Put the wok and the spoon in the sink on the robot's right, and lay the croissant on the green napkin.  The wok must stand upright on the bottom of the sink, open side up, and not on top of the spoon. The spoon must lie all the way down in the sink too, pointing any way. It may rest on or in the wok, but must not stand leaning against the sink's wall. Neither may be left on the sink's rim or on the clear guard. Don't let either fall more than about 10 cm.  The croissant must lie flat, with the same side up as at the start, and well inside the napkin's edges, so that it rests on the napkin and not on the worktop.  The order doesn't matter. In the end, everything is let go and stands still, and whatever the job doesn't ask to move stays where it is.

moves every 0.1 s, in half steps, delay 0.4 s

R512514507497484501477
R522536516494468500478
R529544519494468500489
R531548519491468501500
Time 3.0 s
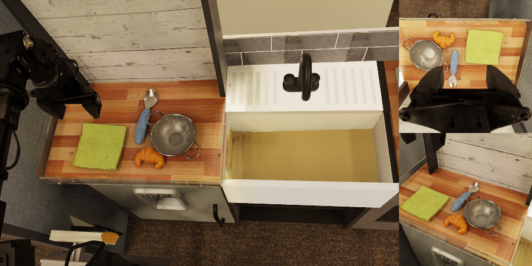C564 R430623319498600502400498507056

R530548517490466502500
R529550519492466503500
R531550519492468503500
R530550517490468502500
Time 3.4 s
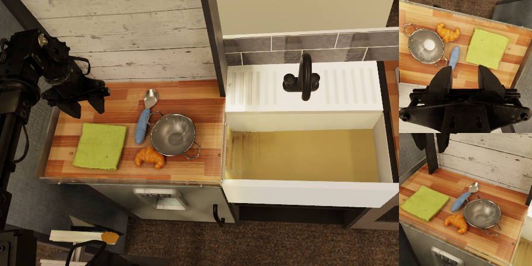C564 R433626322498600500401498485034

R529550519492468503500
R529548519492466503500
R530548517492466503500
R531546519494466504500
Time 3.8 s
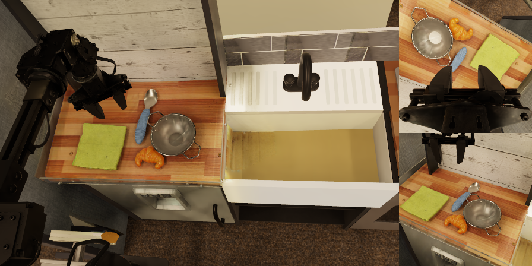C564 R439634326498600496409496460034

R531546519493468506500
R531548519493468506500
R531548519493466506500
R529548519493466506500
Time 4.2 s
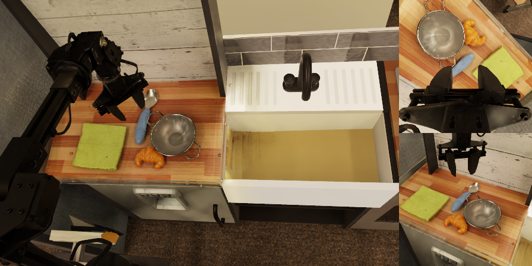C564 R444642329497599490422492437034

R531548519493468506500
R530548517493468506500
R529548514493470506500
R526542511496474505500
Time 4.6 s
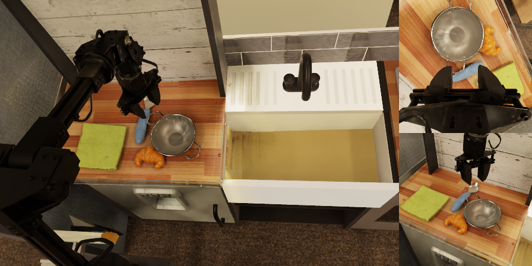C564 R450649333496599486441487420034

R520536508497478503500
R514526504497488501500
R510524502497492501500
R510524502497490503500
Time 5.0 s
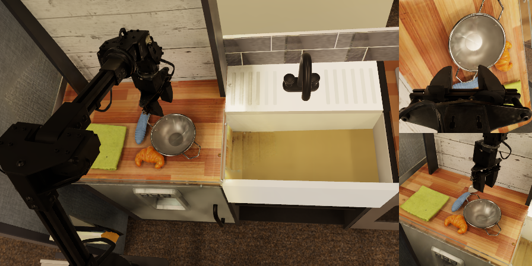C564 R455657337495598483462482409034

R510526502497488503500
R509526499497490501500
R508524501497490501500
R508524501497490503500
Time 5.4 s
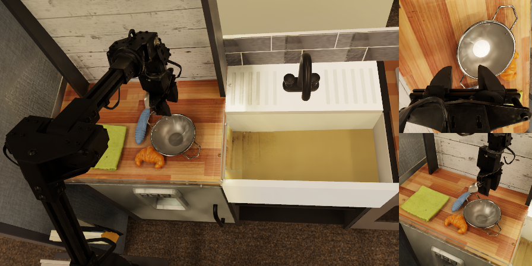C564 R457660338495598482470481406034

R509522499497492501500
R507516499
R504512500
R503512497
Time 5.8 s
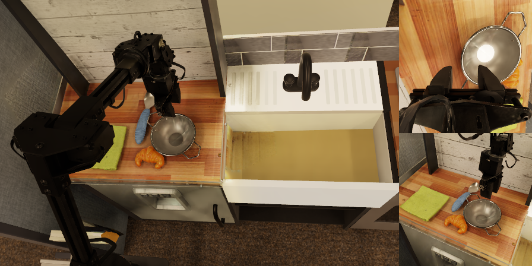C564 R458662339495598481477480405034

R503512497
R503512497
R503508497
R501504498
hold
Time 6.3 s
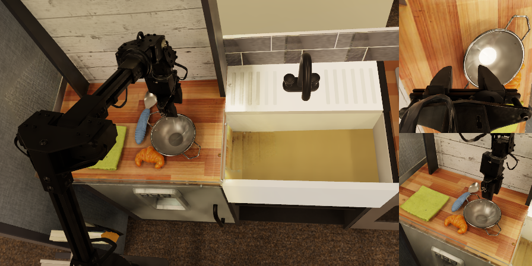C564 R459664339495598481479480404034

hold
R502514496
R502520494
R501518492
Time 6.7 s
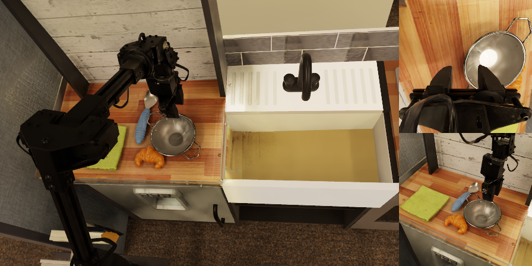C564 R459665339495598480480479404034

R499516491
R499516493
R499516493
R500514496
R498514495
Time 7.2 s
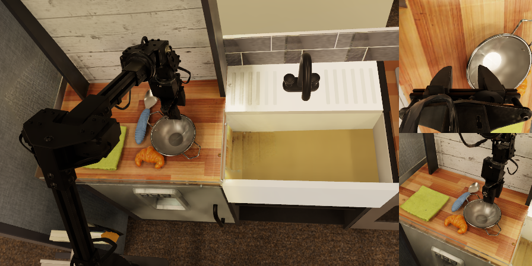C564 R460667339496598482480481404034

R499514493
R498508495
R500504496
hold
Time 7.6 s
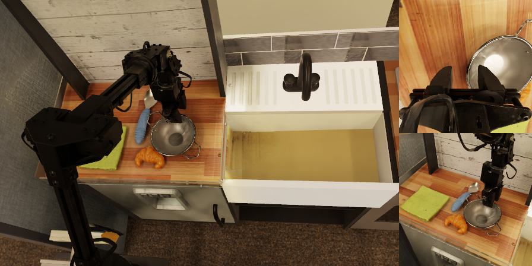C564 R459670339496598482480481404034

hold
hold
hold
hold
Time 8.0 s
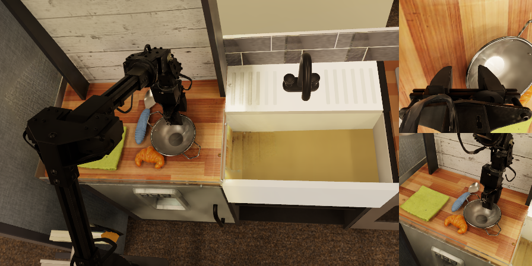C564 R459671338496598482480481404034

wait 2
R500500500497500501465
R500500500497500501465
R500500500500500500481
R499504502502502501492
R498504504502502501492
R499504502500500500492
R502484501
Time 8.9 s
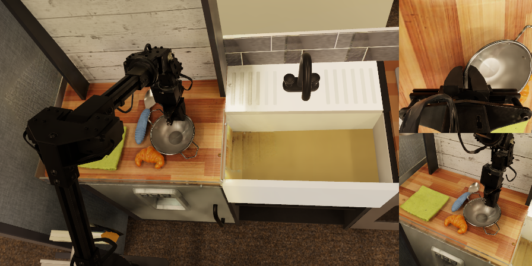C564 R460671338496598480480479404009

R504466502
R508444501
R511430500500502500493
R508450501502502501494
R504468506504500500494
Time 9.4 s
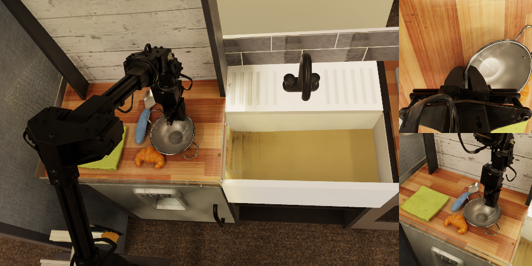C564 R460670338496598480480479404008

R502482501
R498486499
R498486499
R500484500
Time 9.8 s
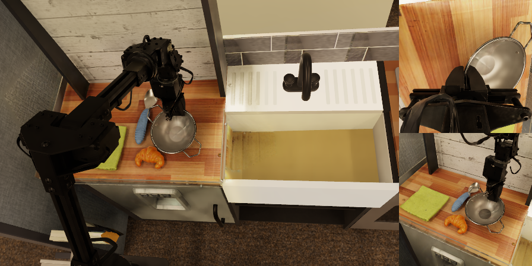C564 R461664337495598479479478405006

R500486500
R499492502
hold
hold
hold
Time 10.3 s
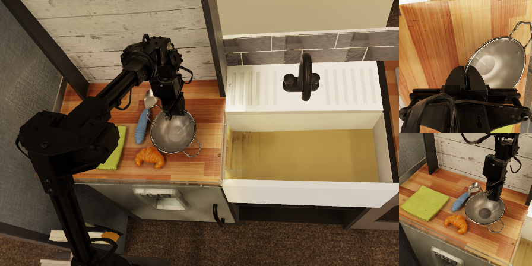C564 R461663337495598479480478405006

R515494489501514498494
R533490479503530497494
R546488474505538498494
R548492474505538498494
R544494477504538500494
R543494481506538500494
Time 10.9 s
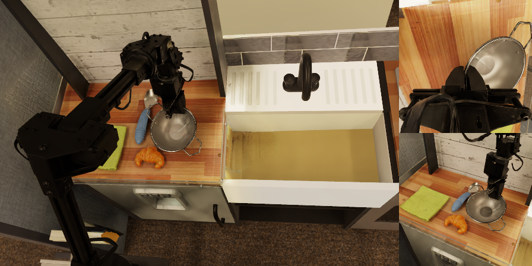C564 R463661336495598480476480405006

R546496482506538500494
R548496483504538500494
R548498483504540500494
R547500485504540500494
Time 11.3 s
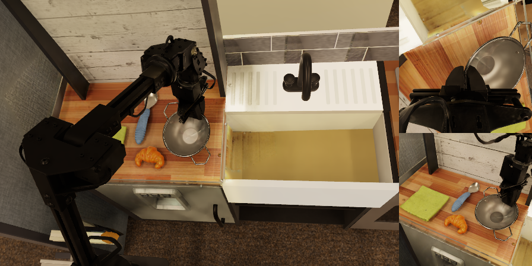C564 R472658331492598484452482414006

R549502486504538500494
R550502488504538502494
R550506488504538502494
R549510486501538503494
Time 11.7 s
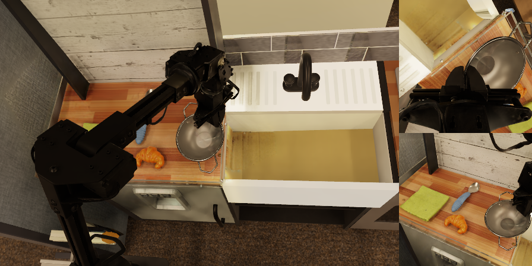C564 R481658327487598488432482429006

R547518485500540506494
R548520488500538506494
R545524486498538506494
R543528485498538506494
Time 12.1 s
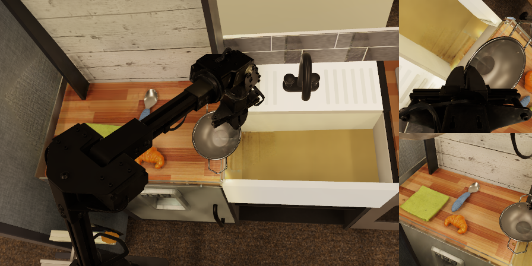C564 R490656325486599495418486445006

R540534486499538508494
R538538486499538508494
R532544485498538510494
R529548488499538508494
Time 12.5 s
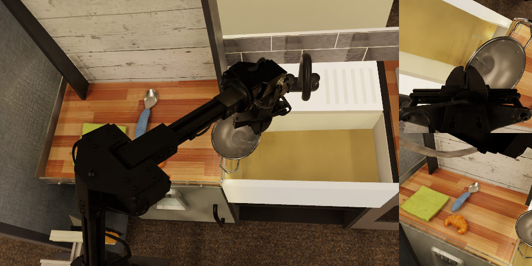C564 R501658322483599500405484472006

R524552488499536508495
R522556490497536507495
R516558492496538509494
R511560494498538510495
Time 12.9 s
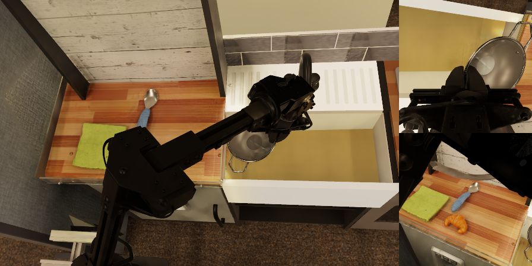C564 R508664320479598504402479497006

R509570493499530508495
R507576494498520506495
R502562494498514504495
R499552497499508502495
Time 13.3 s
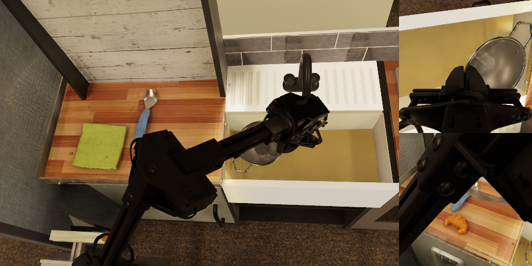C564 R512673318475596508406473521006

R500546500
R499544497
R499540497
R500532500
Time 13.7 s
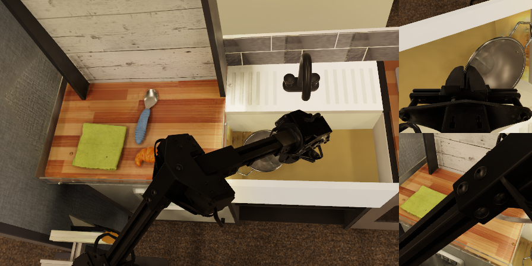C564 R513683317473596511410471532006

R500528500
R498526499
R498526499
R500526500
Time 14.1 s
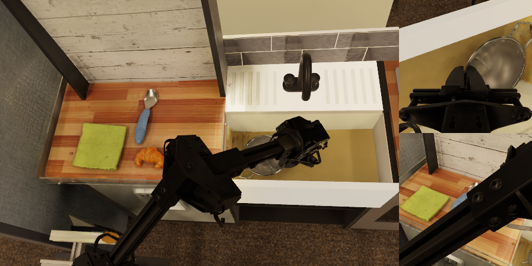C564 R513690317473596511410471533006

R500526500
R498520499
R498514499
R498510499
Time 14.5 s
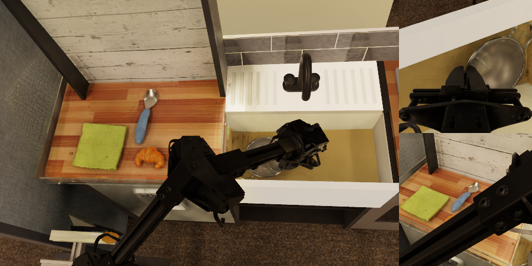C564 R513693317473596511410471534006

R498510499
R498510499
R498508499
R498506499
